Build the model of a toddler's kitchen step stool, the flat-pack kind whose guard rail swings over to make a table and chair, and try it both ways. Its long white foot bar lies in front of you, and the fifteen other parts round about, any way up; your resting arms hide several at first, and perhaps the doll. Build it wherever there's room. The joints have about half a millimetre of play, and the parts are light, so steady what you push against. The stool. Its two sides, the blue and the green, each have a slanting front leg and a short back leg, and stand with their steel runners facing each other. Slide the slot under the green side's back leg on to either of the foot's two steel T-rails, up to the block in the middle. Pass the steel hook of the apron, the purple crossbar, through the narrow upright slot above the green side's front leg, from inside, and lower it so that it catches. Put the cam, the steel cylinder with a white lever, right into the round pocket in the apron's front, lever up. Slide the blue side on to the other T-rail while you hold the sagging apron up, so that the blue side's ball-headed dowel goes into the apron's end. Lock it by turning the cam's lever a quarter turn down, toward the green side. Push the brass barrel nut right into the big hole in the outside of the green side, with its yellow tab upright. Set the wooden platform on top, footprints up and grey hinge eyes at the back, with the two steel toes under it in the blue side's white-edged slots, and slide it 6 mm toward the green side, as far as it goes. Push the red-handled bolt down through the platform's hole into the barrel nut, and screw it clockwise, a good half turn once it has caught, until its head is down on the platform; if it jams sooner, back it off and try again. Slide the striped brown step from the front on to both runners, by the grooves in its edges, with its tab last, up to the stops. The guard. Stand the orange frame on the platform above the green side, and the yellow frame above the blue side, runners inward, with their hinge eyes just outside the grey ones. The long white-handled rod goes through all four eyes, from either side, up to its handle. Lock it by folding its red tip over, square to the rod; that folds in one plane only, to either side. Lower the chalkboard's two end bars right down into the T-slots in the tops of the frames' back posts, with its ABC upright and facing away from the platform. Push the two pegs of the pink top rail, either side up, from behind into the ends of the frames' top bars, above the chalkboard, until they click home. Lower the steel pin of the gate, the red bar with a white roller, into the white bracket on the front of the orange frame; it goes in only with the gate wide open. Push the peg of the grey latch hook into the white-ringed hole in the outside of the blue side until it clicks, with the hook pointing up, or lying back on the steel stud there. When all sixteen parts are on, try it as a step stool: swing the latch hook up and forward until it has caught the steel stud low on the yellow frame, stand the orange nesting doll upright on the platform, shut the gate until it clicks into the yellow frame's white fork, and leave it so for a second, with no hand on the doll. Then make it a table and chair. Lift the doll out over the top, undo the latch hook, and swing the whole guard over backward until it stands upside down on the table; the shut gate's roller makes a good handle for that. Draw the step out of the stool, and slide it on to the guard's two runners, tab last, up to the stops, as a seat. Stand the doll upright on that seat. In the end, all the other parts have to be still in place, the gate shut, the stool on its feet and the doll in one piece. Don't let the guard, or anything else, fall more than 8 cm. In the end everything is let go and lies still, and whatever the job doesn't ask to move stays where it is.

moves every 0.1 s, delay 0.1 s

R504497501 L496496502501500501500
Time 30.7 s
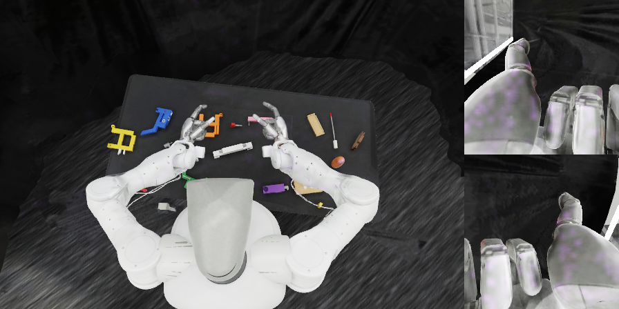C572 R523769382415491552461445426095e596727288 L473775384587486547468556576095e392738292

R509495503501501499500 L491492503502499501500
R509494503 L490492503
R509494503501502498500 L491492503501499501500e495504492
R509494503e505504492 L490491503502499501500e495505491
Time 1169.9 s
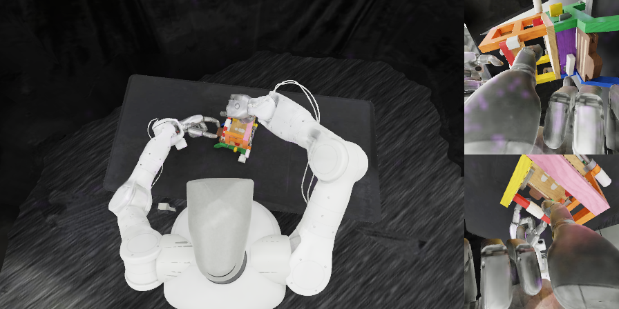C572 R500761376495595529590517461044e563676305 L478793373588533466515549586057e407756290

R494504499501497499500
R495503499
R495503498500498500500
R495503499500497500500
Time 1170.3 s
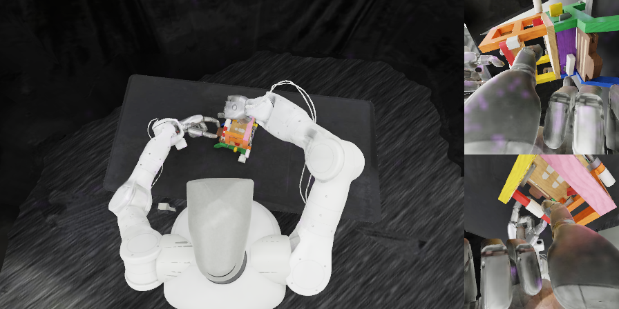C572 R498762376495595530592517464044e561677306 L478793373588533466515549586057e407756290

R496503499
R496503499
R497503499500498500500
R497503499
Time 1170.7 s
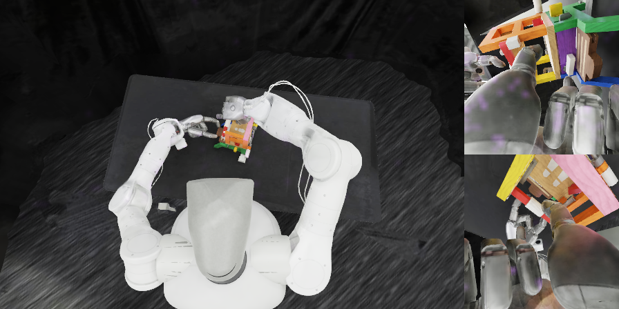C572 R496763376494595530593517466044e560678307 L478793373588533466515549586057e407756290

R497503499
R497503499500499499500
R497503499
R497503499500498500500
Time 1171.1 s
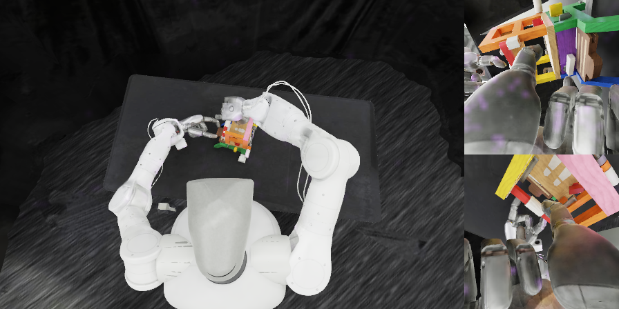C572 R495764375494595530593516467044e559678307 L478793373588533466515549586057e407756290

R497503499
R497503499
R497503499500499499500
R498502499
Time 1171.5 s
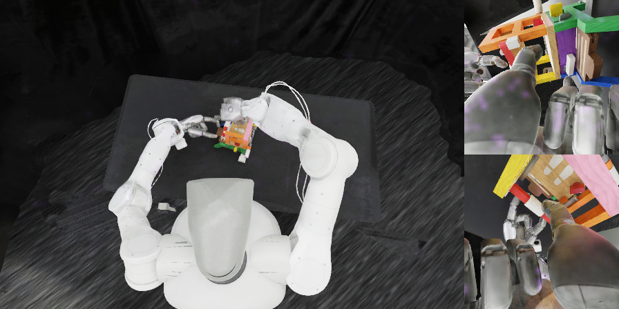C572 R494765375494595530594516469044e558679308 L478793373588533466515549586057e407756290

hold
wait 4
R500504501500499501500
R500509502
R500506501
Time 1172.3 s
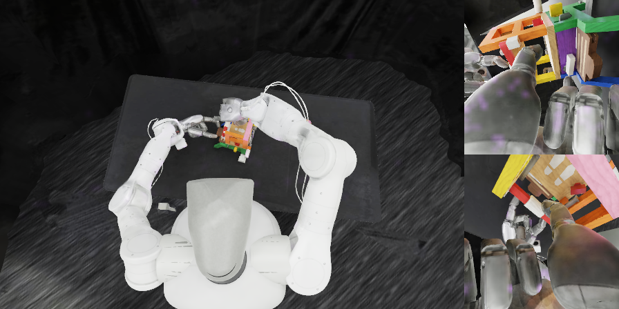C572 R494767375493595530594516470044e558680308 L478793373588533466515549586057e407756290

R500505501
R499506502
R499508501
R500507501
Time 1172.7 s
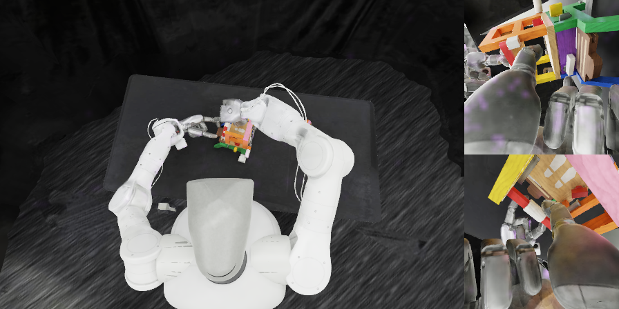C572 R493770376493595530594516470044e557682309 L478793373588533466515549586057e407756290

R500506502
R499505502
R499505501
R500504501
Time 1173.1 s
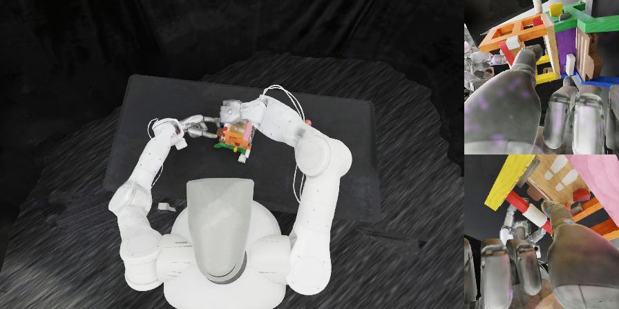C572 R493772376493595530594516470044e556684310 L478793373588533466515549586057e407756290

R500504501
R500503501
R500503501
R499503501
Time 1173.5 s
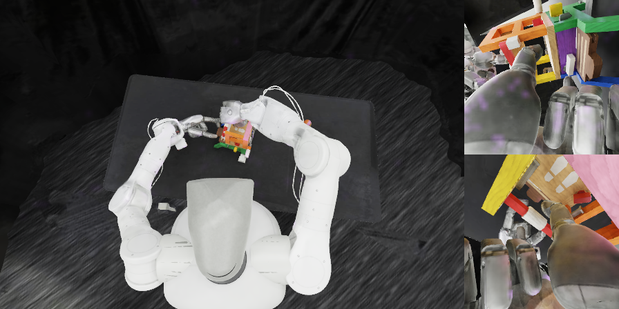C572 R493774377493595530594516470044e556685311 L478793373588533466515549586057e407756290

R499504501
R500503501
R500503501
R499502500499500501491
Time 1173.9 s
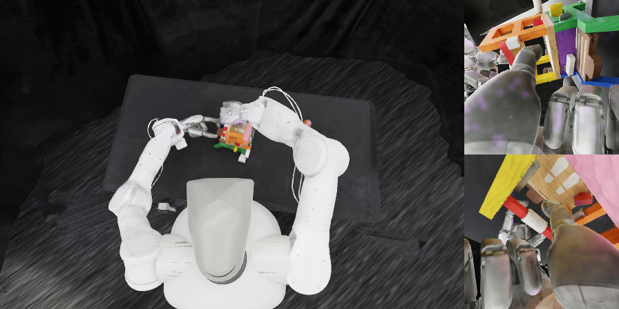C572 R493775377493595530594516470044e556686311 L478793373588533466515549586057e407756290

R498502499499500501491
R498502499500500500489
R498502499501501500493
R499502499500501500494
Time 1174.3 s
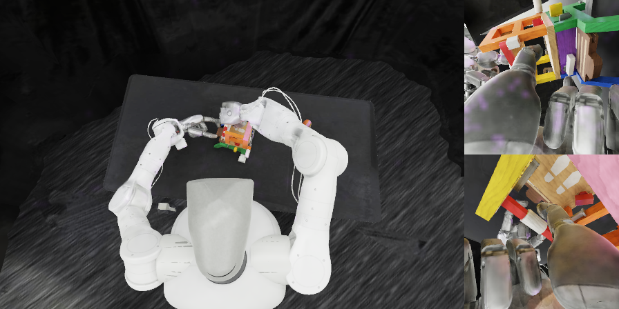C572 R493776376493595529594516470029e555687311 L478793373588533466515549586057e407756290

hold
R499500500500500500476
R499500500500500500477
R500500500500500500486
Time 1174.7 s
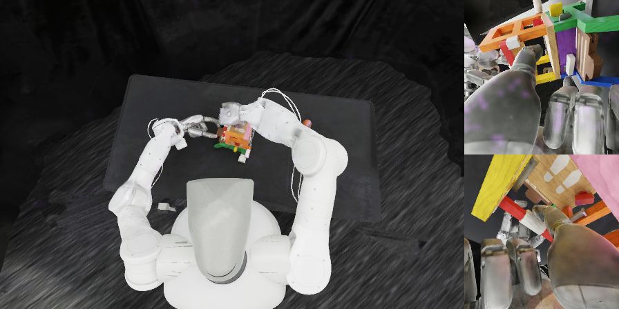C572 R492777376493595529594516469017e555687311 L478793373588533466515549586057e407756290

R500500500500500500486
R500500500500500500486
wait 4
R501498500501500502490
R502497500501500503490
R504494500501500505490
R505492499502500508490
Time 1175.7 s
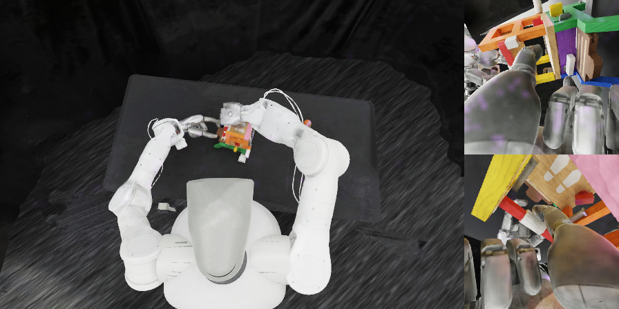C572 R493776376490595530593520470017e557687311 L478793373588533466515549586057e407756290

R507490499503500510490
R509489498503500511490
R510490498503500510490
R511490498503500508490
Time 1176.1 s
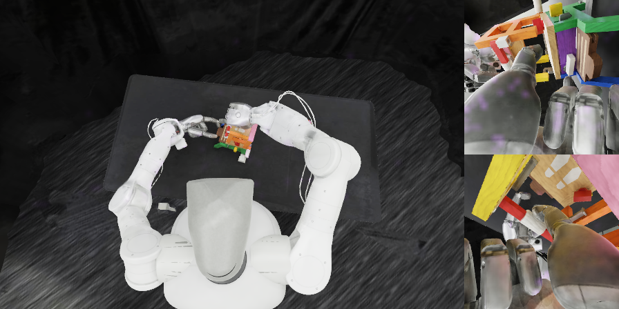C572 R496772375476591534589534471017e564686309 L478793373588533466515549586057e407756290

R511490498502500508490
R509493499501500506490
R509495498501500505490
R510494497501500504490e521507493
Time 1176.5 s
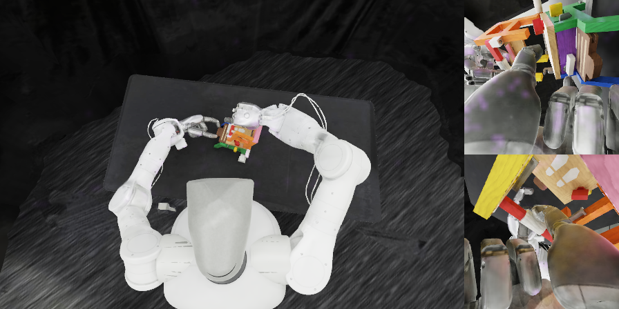C572 R500768374467587537585544472017e571687307 L478793373588533466515549586057e407756290

R512493497501500504490e523508492
R513493497501500505490
R510494497501500504490
R511495497
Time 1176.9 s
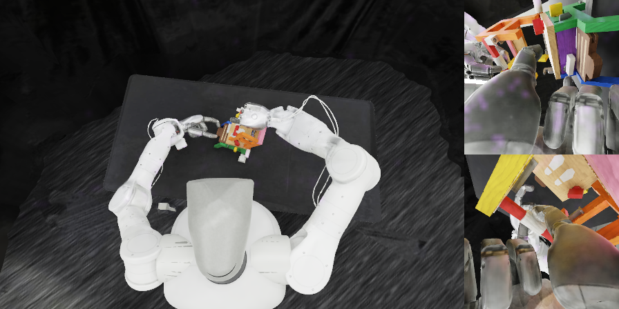C572 R504765373461584538582550473017e578689304 L478793373588533466515549586057e407756290

R513495497e517506492
R513496497500500501490e519508491
R513496497500500502490
R512496497
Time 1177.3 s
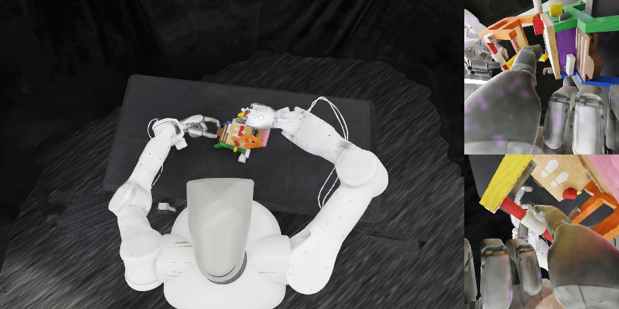C572 R509763371459583539581552473017e584690300 L478793373588533466515549586057e407756290

R513497497
R513498496500500501490e514506491
R514498496e515508490
R514499496500499501490
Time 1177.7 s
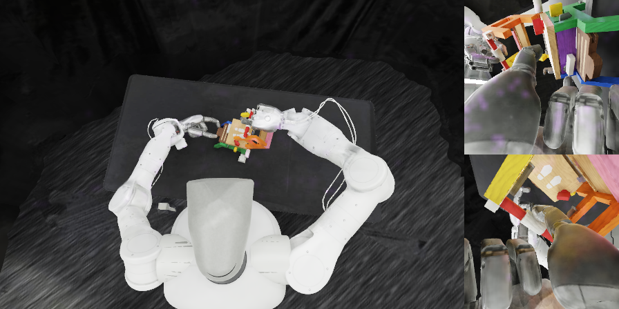C572 R515762370458582539580553473017e589691297 L478793373588533466515549586057e407756290

R513498497
R513500497
R513501497
R514501496501500501490e512507491
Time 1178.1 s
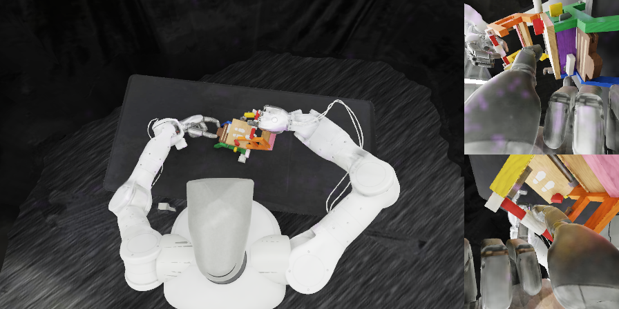C572 R520762368457582538580554474017e593692294 L478793373588533466515549586057e407756290

R514501496e512509490
R513502497
R512503497
R513504496
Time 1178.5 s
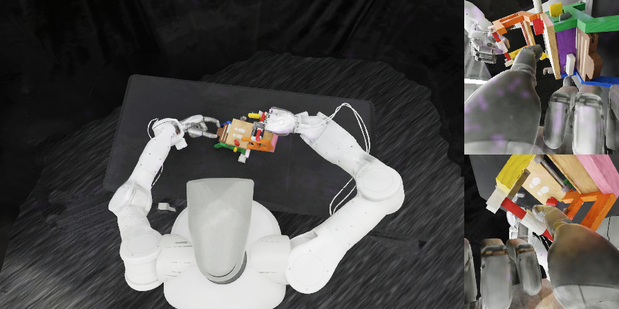C572 R526762367457581539580555474017e597694291 L478793373588533466515549586057e407756290

R513505496500499501490
R513505496
R512504497
R512505497500500499490
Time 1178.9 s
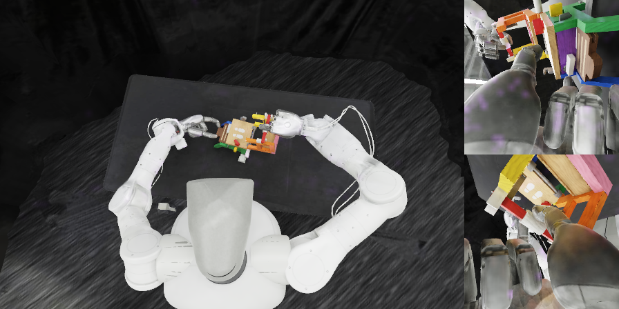C572 R531764365456581539579555475017e599696288 L478793373588533466515549586057e407756290

R512507497499500498490e507507494
R512507497e506508494
R512507497500500498490
R511507497
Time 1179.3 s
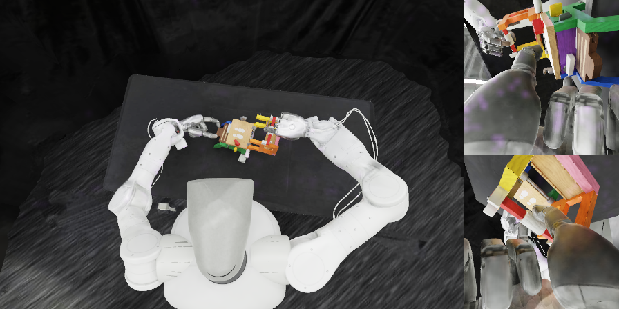C572 R536767363458582538581553474017e601697286 L478793373588533466515549586057e407756290

R510508497499499497490
R510509497499499496490
R510509497499500496490
R510510498499500496490
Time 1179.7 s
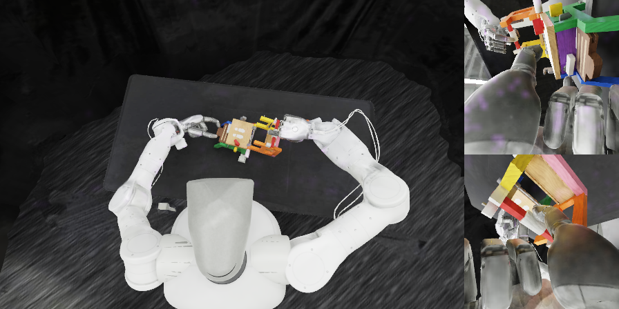C572 R540770362461585537583549475017e601698286 L478793373588533466515549586057e407756290

R509509498499499496490
R508510498499499495490
R508511498499500495490
R507511498499500495490
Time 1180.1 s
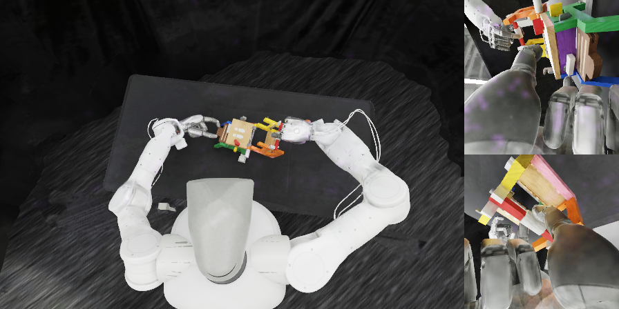C572 R544775361467588535586543474017e601698286 L478793373588533466515549586057e407756290

R507511498499500495490
R507511499499500496490
R506511499499499496490
R505513498499499496490
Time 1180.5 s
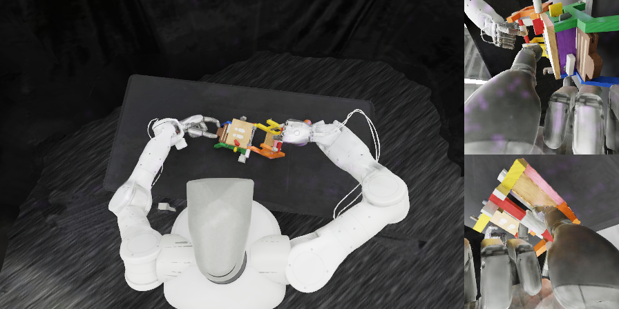C572 R547779360472590533589537474017e601698286 L478793373588533466515549586057e407756290

R504513498500500497490
R504513499500500497490
R504512499499500497490
R503512499
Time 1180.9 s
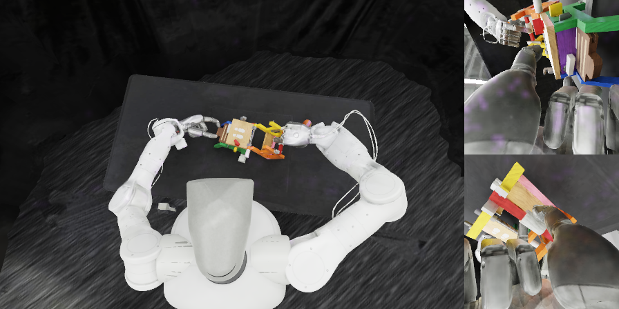C572 R549785359477592532591532474017e600699288 L478793373588533466515549586057e407756290

R502514500
R501514500501499499490
R501514499
R501512499
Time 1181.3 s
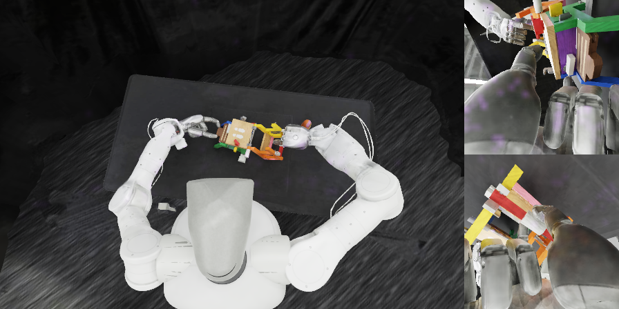C572 R550791359479592532592530474017e599702289 L478793373588533466515549586057e407756290

R500513500
R499514501
R498514500
R498513500501500501490
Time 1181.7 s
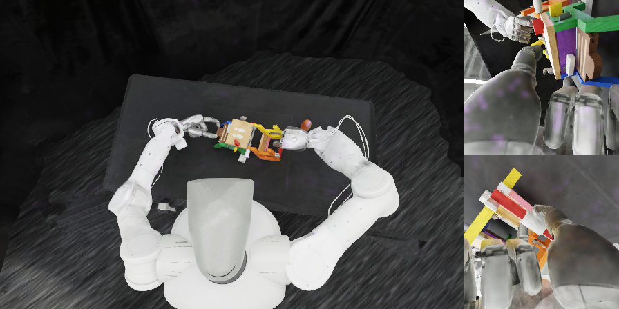C572 R550797359479592532592530474017e597705291 L478793373588533466515549586057e407756290

R498512500
R498511501
R497510501
R497510501
